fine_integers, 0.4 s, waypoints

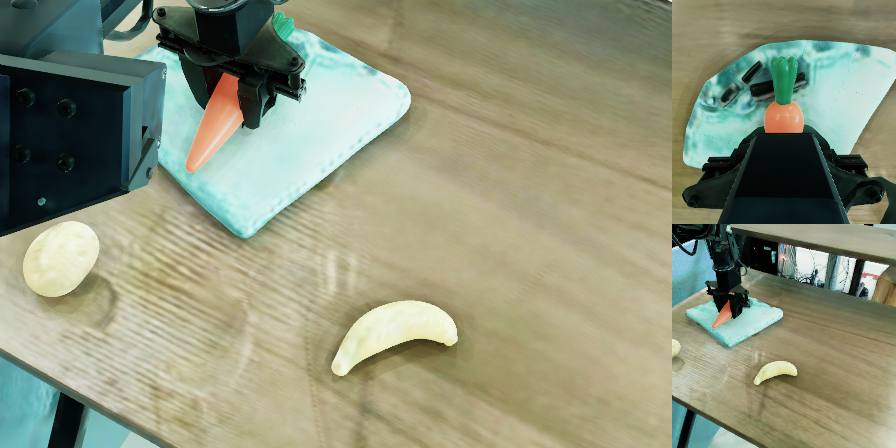R 384 143 30, 0 -1 -100, 7 -100 1, 25. Camera 29 -153 575, 47 29 -83, 53 -85 0
38397,14318,3046,31258,1154,-51,2459

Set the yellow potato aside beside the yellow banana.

38568,14380,3044,31292,1157,119,5578
